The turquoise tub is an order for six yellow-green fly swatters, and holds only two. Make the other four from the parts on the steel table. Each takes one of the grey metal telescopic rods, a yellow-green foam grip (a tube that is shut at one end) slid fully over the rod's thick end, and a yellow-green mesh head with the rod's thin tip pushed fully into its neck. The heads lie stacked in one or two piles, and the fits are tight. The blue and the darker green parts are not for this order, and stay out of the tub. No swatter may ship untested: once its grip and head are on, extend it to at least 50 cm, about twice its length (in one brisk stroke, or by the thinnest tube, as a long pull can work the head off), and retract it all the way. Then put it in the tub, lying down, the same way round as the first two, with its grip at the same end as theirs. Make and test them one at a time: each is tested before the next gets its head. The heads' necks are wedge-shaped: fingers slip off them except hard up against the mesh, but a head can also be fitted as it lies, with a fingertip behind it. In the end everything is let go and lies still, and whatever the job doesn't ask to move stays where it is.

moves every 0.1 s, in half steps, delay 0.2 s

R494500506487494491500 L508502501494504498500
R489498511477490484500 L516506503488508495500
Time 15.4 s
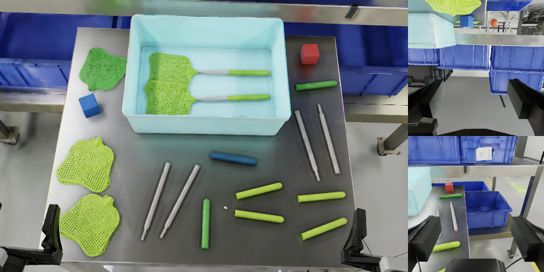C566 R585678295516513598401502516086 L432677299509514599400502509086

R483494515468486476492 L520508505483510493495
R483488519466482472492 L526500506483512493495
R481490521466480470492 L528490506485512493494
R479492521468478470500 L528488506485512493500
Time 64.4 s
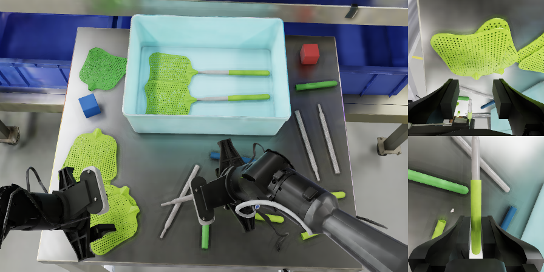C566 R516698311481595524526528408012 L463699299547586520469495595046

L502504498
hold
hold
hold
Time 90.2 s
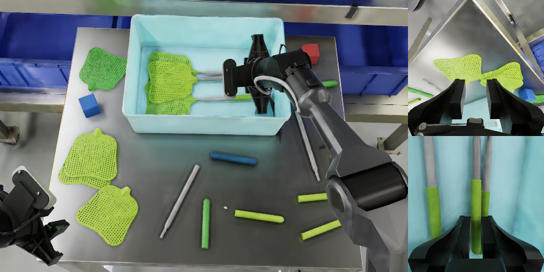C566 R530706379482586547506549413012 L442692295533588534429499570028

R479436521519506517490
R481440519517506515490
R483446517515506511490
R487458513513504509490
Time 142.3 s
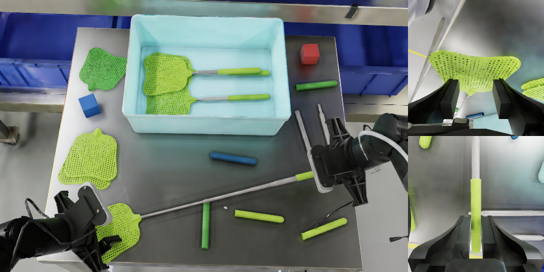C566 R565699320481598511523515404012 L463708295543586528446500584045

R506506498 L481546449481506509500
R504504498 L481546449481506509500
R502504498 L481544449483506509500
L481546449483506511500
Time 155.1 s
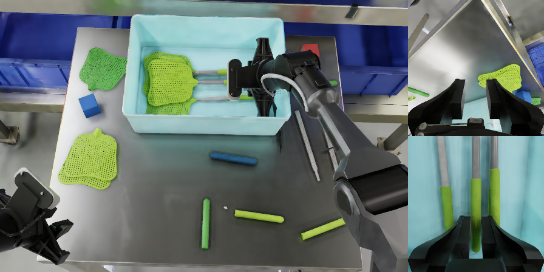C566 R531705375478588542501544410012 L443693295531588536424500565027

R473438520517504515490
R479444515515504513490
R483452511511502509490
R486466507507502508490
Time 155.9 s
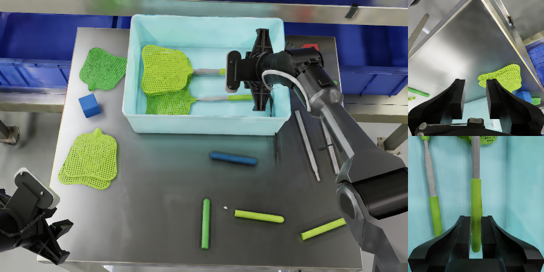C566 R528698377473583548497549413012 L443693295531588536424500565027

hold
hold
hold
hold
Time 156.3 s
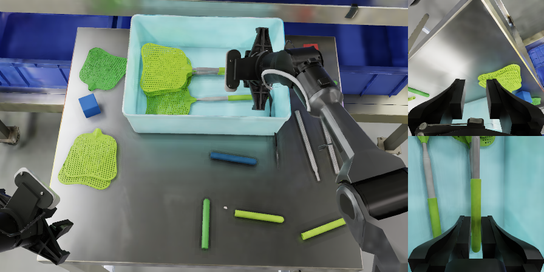C566 R528698377473583549497550413012 L443693295531588536424500565027

R500512500
R500520500
R500526500
R502526498
R502530496
R502532498
R502536498
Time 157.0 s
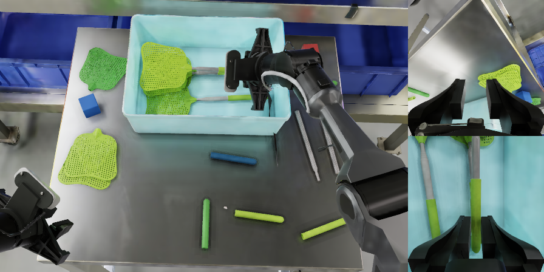C566 R528698378472582550496550414012 L443693295531588536424500565027

R502536498
R502532496
R502526496
R502520496
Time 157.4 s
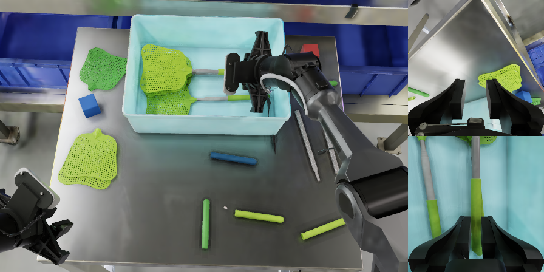C566 R527701378472582550495550414012 L443693295531588536424500565027

R502518496
R502518496
R502516498
R502510498
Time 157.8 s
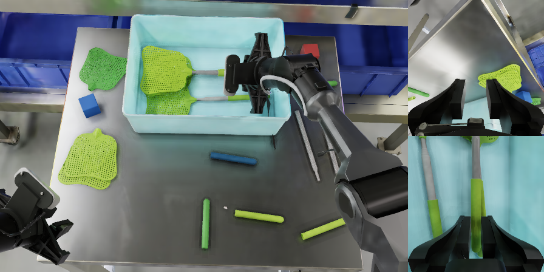C566 R528702378472582549496550414012 L443693295531588536424500565027

R500504500
R500502500
hold
hold
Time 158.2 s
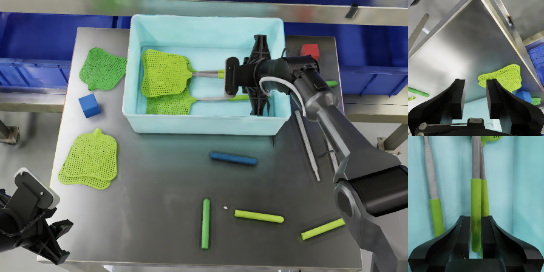C566 R528703377472583549497550413012 L443693295531588536424500565027

R500502500500500498514
R500502500500500498511
R500500500500500500508
hold
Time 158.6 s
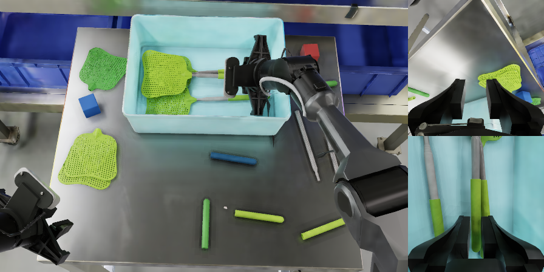C566 R528703377472583549497550413018 L443693295531588536424500565027

hold
hold
hold
hold
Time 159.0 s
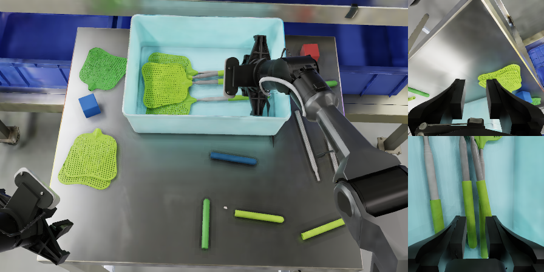C566 R528704377472583549497550413022 L443693295531588536424500565027

R502470500
R502440498
R502398496
R503364492
R508350475
R513352459
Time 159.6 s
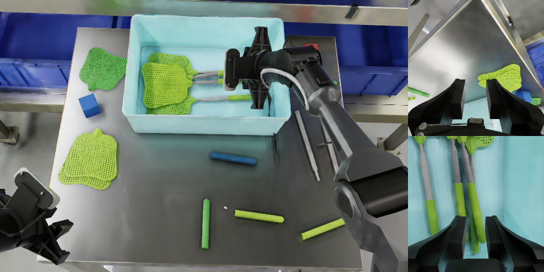C566 R527695378472583549497550413022 L443693295531588536424500565027

R522402434
R527446418
R530482410
R522496436
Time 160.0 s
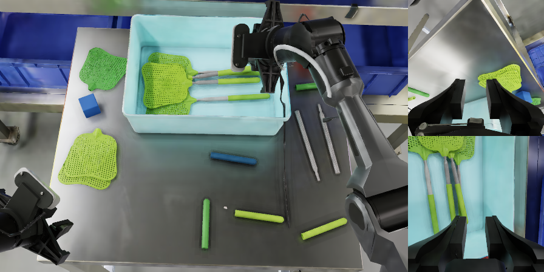C566 R529674372472582549497550414022 L443693295531588536424500565027

R520498441
R522500434
R527504422
R518504443
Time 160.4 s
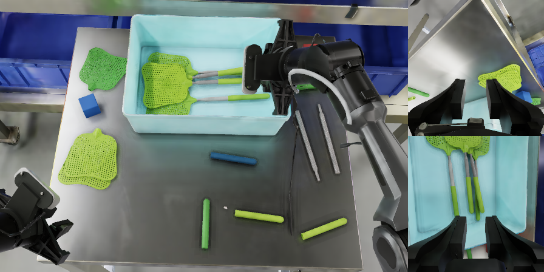C566 R534673358473583549496549413022 L443693295531588536424500565027

R518506443
R522512436
R527514422498500500500
R520514443
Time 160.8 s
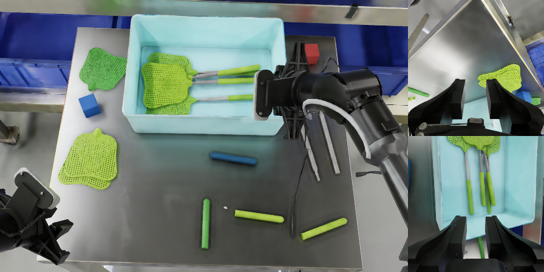C566 R537672349473583549497551414022 L443693295531588536424500565027

R526520446492508501500
R532530444488514503500
R538536439486518505500
R543544453482528507500
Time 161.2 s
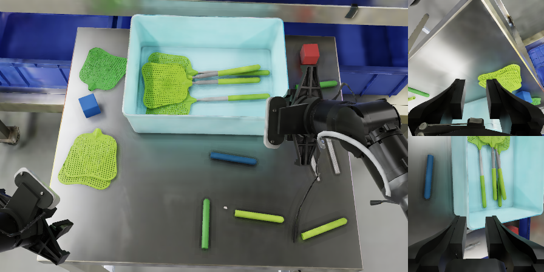C566 R541671337473582550496550414022 L443693295531588536424500565027

R546548469478536507500
R547552487475544510500
R546556497471546510500
R544558501469546510500
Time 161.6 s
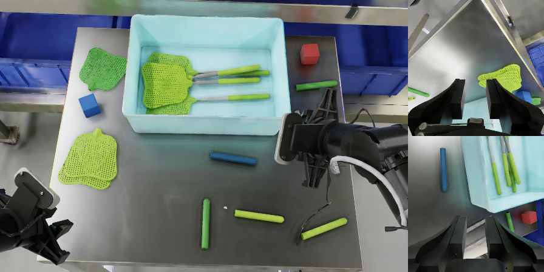C566 R547674329476584548480544413022 L443693295531588536424500565027

R542564503467544510500
R540566505466544508500
R540564505466546508500
R540562505468546508500
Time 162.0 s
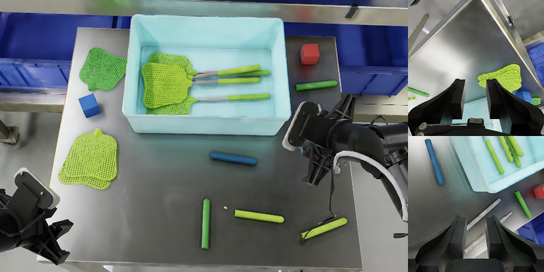C566 R553679330481588545455533417022 L443693295531588536424500565027

R542562503468546508500
R542562501468546508500
R544560499468546506500
R544560497468548506500
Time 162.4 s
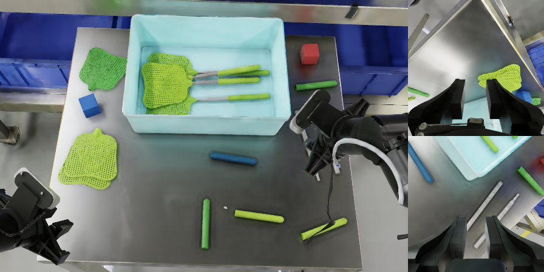C566 R558684332486591539434521428022 L443693295531588536424500565027

R546560495470548506500
R545560491470548504500
R545560489470548504500
R533548488474532502500
